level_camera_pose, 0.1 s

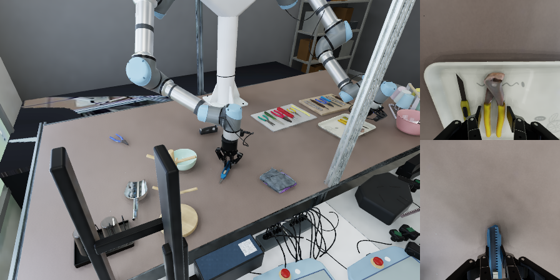R 93 773 915, 0 100 0, 92 0 -39, 25. L 914 769 1315, -17 94 30, -88 0 -48, 52. Camera 789, 0 56 83, 100 0 0
R523693479500600500592500461025 L729692579483594530412500452052

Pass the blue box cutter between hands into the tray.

R524690479500600500592500461000 L729689579483594530413500451052
